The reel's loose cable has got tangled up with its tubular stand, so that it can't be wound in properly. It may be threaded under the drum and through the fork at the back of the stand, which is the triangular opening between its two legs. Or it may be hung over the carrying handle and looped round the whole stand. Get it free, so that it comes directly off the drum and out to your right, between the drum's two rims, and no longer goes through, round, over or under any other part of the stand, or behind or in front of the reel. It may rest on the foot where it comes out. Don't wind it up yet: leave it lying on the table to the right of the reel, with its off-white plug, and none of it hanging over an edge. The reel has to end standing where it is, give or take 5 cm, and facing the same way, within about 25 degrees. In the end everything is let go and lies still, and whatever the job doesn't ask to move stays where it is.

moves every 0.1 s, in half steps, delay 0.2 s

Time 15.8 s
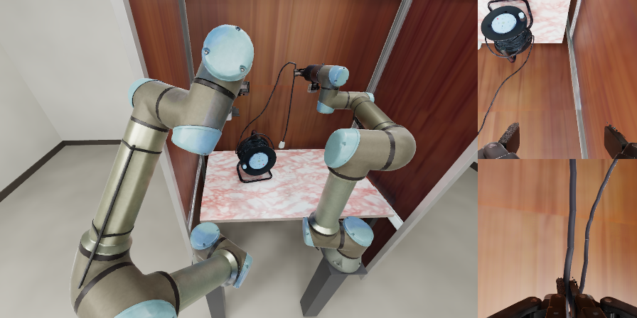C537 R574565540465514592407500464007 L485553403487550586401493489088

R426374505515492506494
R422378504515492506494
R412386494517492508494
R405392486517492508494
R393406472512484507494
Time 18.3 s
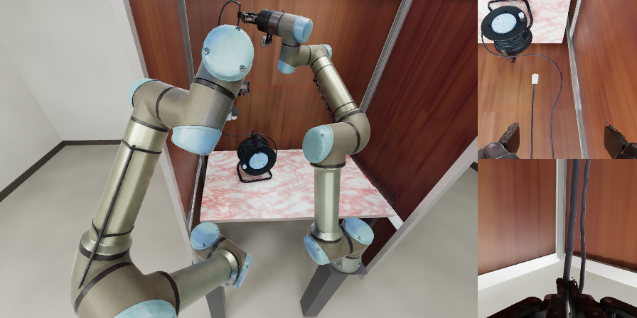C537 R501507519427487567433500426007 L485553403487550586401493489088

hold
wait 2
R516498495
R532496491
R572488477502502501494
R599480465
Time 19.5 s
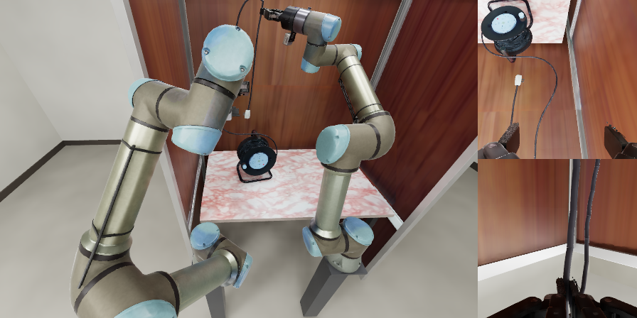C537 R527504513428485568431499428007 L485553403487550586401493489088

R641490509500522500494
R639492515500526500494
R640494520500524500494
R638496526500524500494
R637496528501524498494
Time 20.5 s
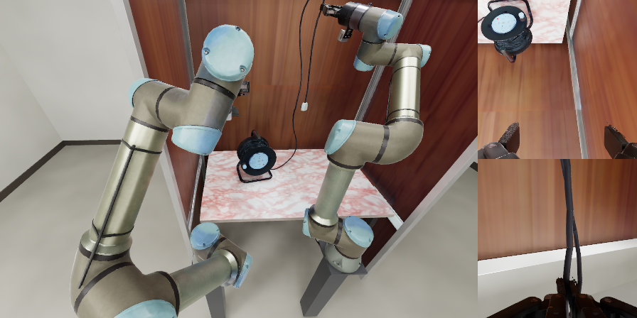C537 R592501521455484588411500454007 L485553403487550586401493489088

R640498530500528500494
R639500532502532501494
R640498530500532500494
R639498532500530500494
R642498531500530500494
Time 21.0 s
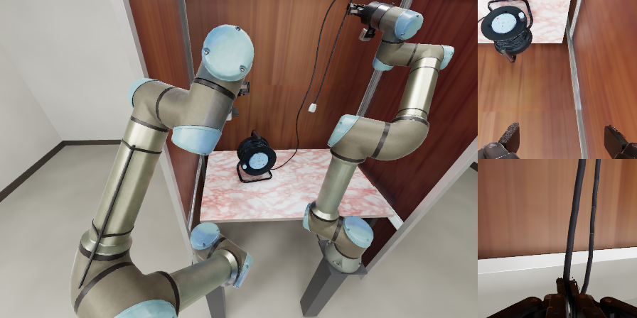C537 R624501528475484595403500474007 L485553403487550586401493489088

R640500533502528501494
R640500530503528500494
R640498530501528498494
R640500530500530500494
R636500529500528500494
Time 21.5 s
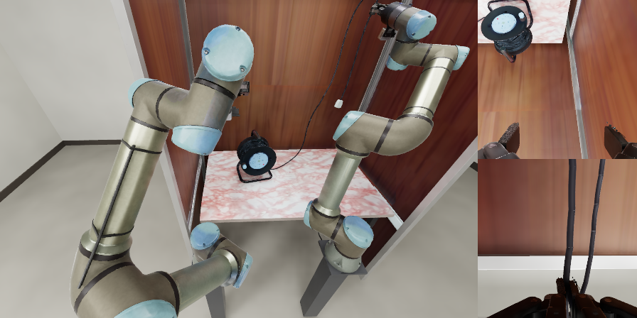C537 R657500536497483598400500497007 L485553403487550586401493489088

R630500527502528501494
R594498521500520500494
R565500514500514500494
R528500506
R513500502
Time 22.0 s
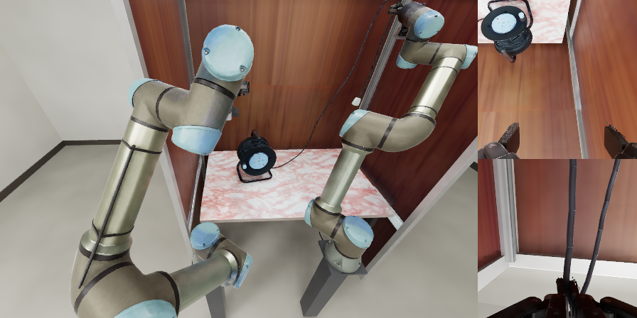C537 R684500542518483597402500518007 L485553403487550586401493489088

hold
hold
hold
hold
hold
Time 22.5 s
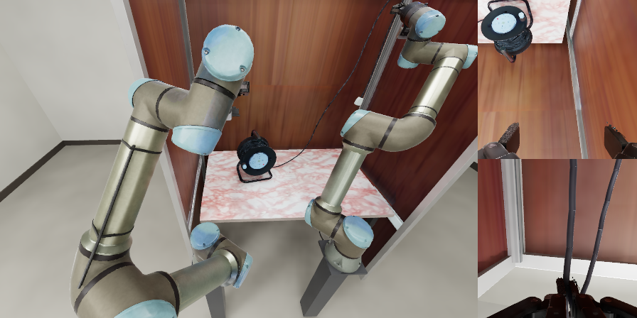C537 R687500542519483597402500519007 L485553403487550586401493489088

hold
hold
hold
R496510485
R494520471497498500494
R486540429493498502494
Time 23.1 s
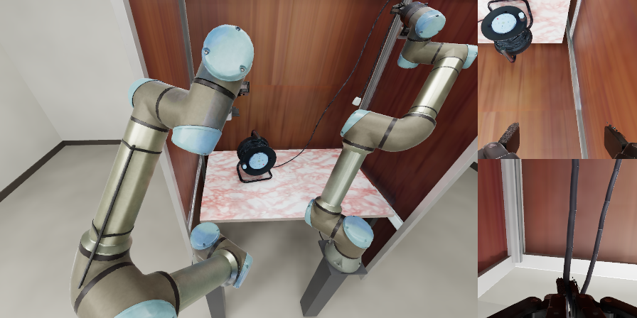C537 R687500542519483597402500519007 L485553403487550586401493489088

R479552402489496502494
R473570380489496502494
R472570381487494500494
R468592396489496502494
R464604408487496500494
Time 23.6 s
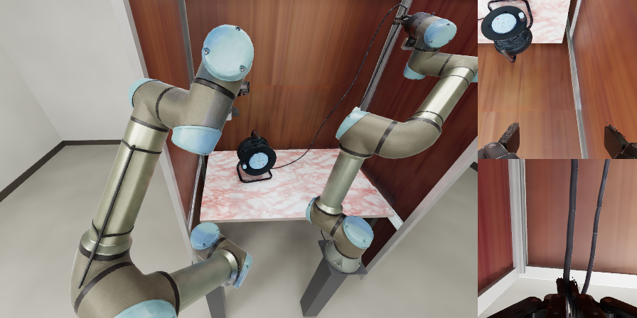C537 R683512524517490598401500517007 L485553403487550586401493489088

R459622432481488498494
R459626444475482494494
R456636465469474492494
R456638472468472489494
R455638484468472489494
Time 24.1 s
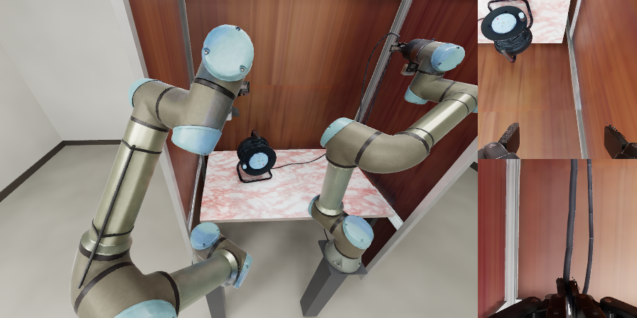C537 R674542506506507600400504506007 L485553403487550586401493489088

R456640489470474490494
R455642496472474491494
R456642499473474492494
R456640499474474491494
R456640499473476490494
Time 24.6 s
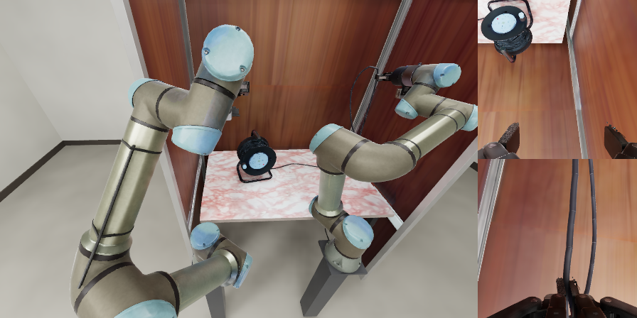C537 R665574504486531594402510482007 L485553403487550586401493489088

R456640499473476490494
R456642499472476491494
R457642500472476491494
R457644500472476491494
R458644499472476491494
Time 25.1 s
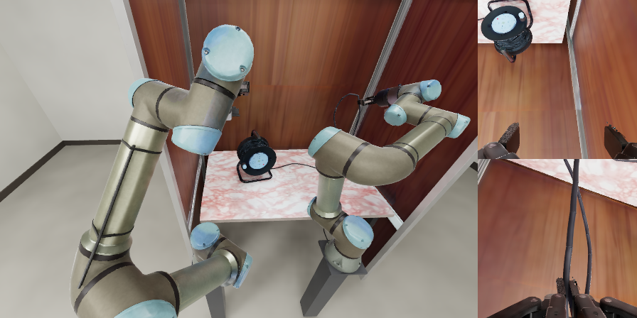C537 R656603504473550582408511464007 L485553403487550586401493489088

R457644498472476491494
R456642499472474491494
R452642501472474491494
R449642501472474491494
R445640503472476491494
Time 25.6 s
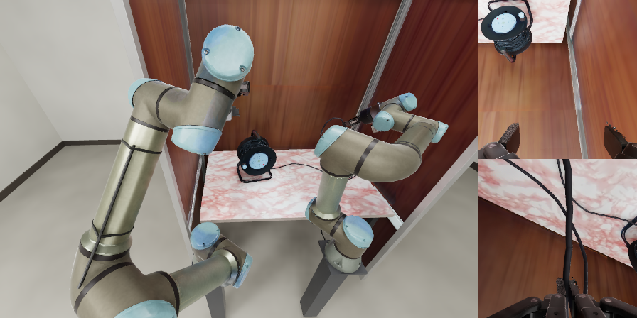C537 R646636504464569563417507444007 L485553403487550586401493489088

R442636507474478488494
R441636508476478485494
R437634510479480482494
R434632511481480478494
R428628513482482477494
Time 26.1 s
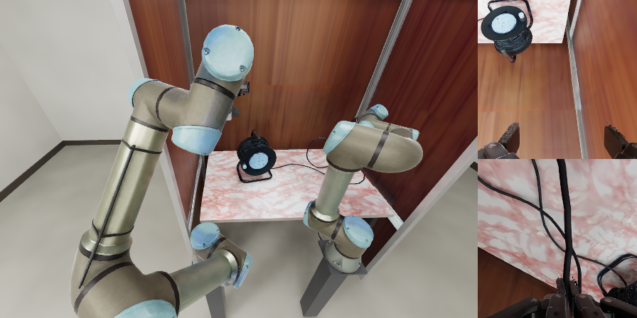C537 R632670505462585537431501428007 L485553403487550586401493489088

R426626515482482477494
R422624517481482478494
R421624518481482478494
R420622517482482477494
R421622518482482477494
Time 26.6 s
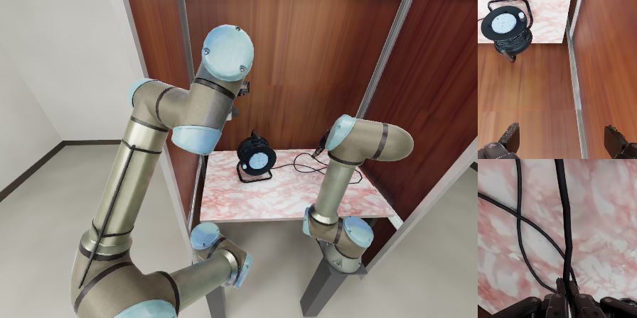C537 R617696509473594521441502419007 L485553403487550586401493489088

R430610517486484479494
R440598517488486483494
R458576513493492490494
R468564509496496495494
R482542504
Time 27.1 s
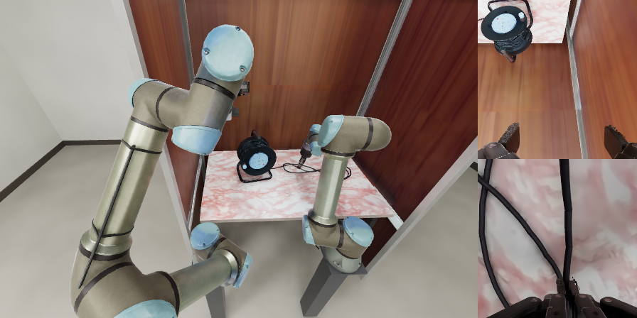C537 R600723513487599507453500412007 L485553403487550586401493489088

R486530502
R496514499
R498508499
hold
hold
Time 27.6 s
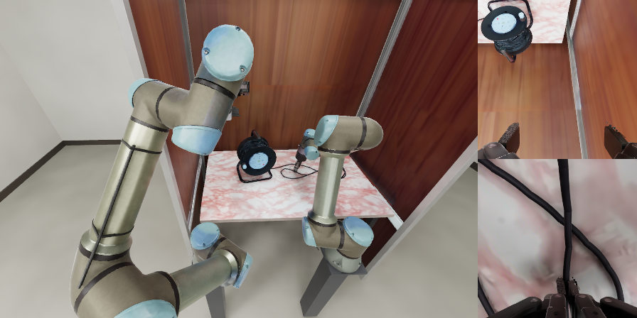C537 R598729514488599507453500412007 L485553403487550586401493489088

hold
hold
R502500504500494500494
R503500510500486500494
R505498524500468500494
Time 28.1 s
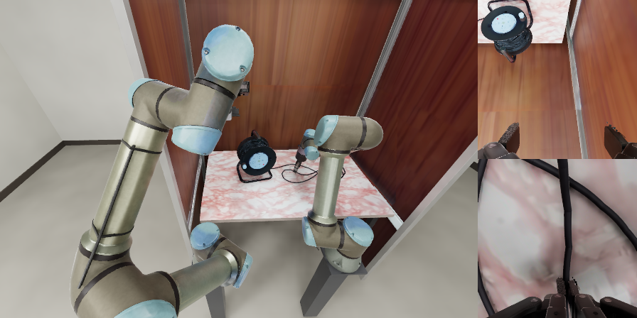C537 R598730514488599507453500412007 L485553403487550586401493489088

R506498535498454499494
R508498543498444499494
R509498544500440497494
R509498544501438498494
R510498547500438497494
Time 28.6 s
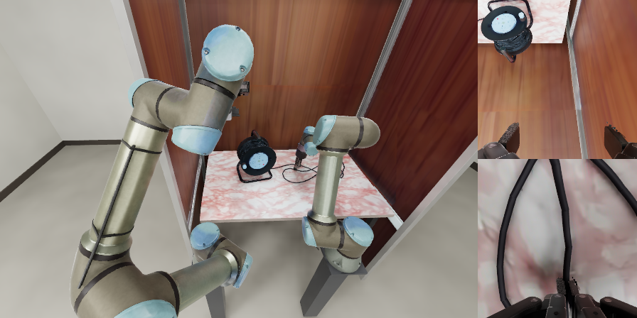C537 R599729520487599502482500402007 L485553403487550586401493489088

R509498544500442497494
R508498543500444497494
R506498529500458500494
R503500522500470500494
R501500508500488500494
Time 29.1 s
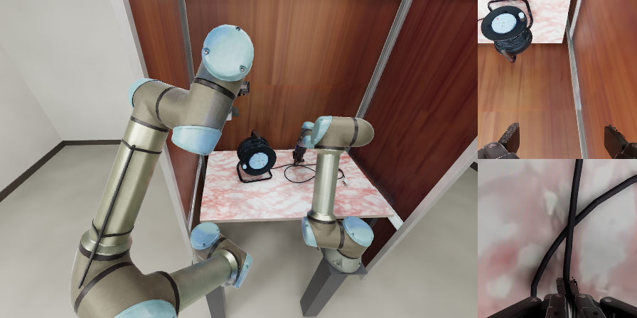C537 R602729531490599496532500405007 L485553403487550586401493489088

R501500506
hold
hold
R498498499500500500534
R498498499500500500534
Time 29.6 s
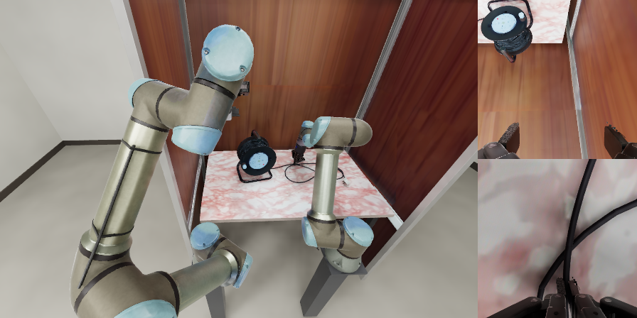C537 R602729532490599496537500407007 L485553403487550586401493489088

R500500500500500500534
R500500500500500500521
R500498500500500500507
hold
hold
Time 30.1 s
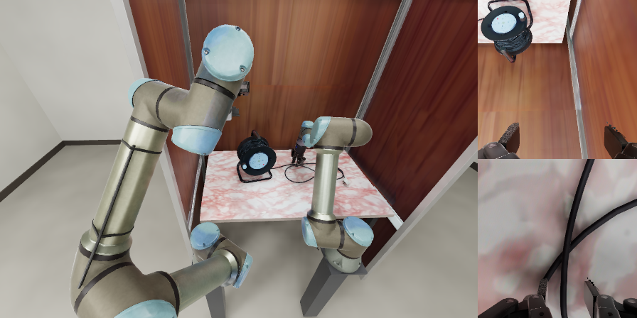C537 R602729532490599496537500407041 L485553403487550586401493489088

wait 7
R500484500
R502468501
R506426499
R507398498
R515382486500510500500
R522388474502520501500
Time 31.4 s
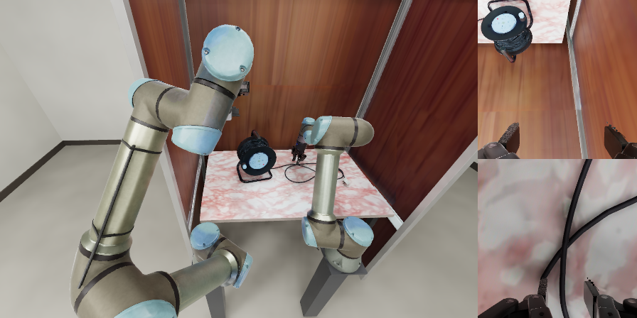C537 R602721532490599496537500407041 L485553403487550586401493489088

R527404460502540504500
R526418455502552507500
R529428449504560508500
R534426445504560508500
R536426442504562508500
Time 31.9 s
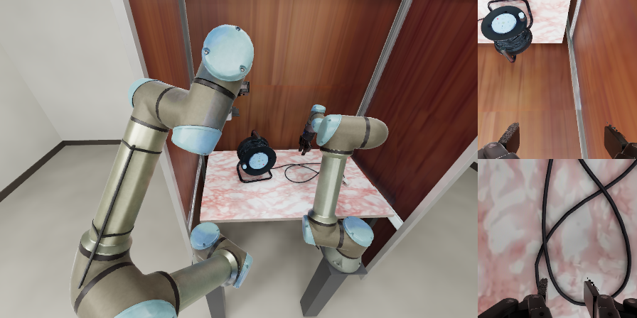C537 R607697525487599500512502401041 L485553403487550586401493489088

R536426442504562508500
R535428441504562508500
R535426441504562508500
R535428441503562510500
R535428441503560510500
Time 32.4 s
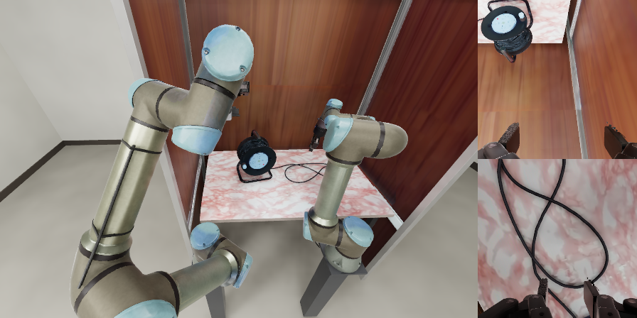C537 R615680512484598512463505407041 L485553403487550586401493489088

R535428441504560508500
R535426441502562507500
R535426441502562507500
R537428440501562508500
R535432444504558508500
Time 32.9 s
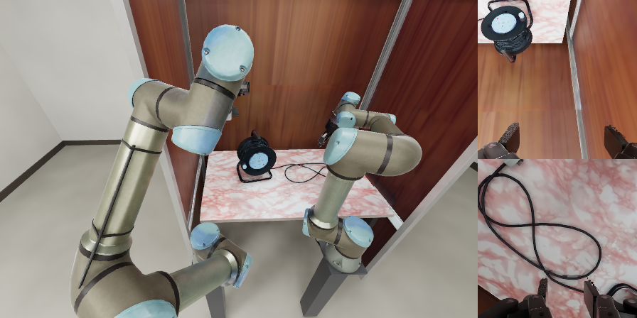C537 R624660497487596523420503440041 L485553403487550586401493489088

R534434445504558508500
R523452460504542505500
R517468470499530504500
R508490489499512502500
R506496495
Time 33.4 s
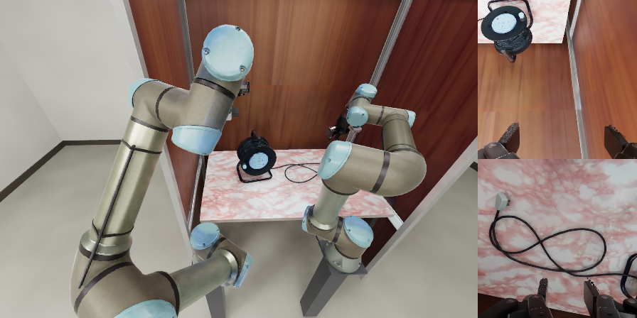C537 R630647487492595530404500473041 L485553403487550586401493489088

hold
hold
hold
hold
hold
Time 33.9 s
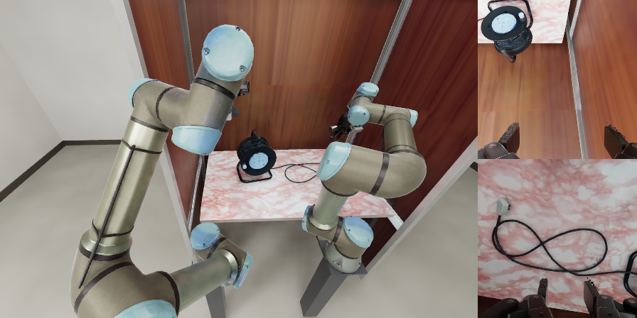C537 R631646486493595530403500476041 L485553403487550586401493489088

hold
hold
hold
hold
hold
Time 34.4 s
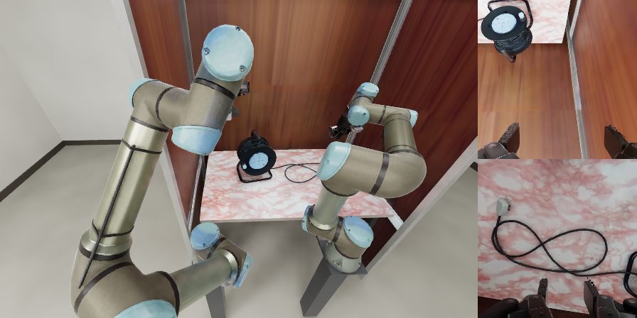C537 R631646486493595530403500476041 L485553403487550586401493489088

hold
hold
hold
hold
hold
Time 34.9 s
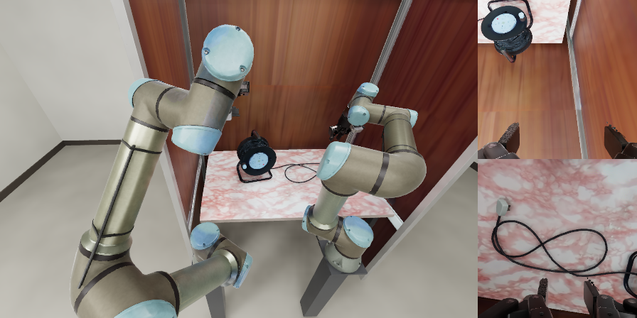C537 R631646486493595530403500476041 L485553403487550586401493489088

done
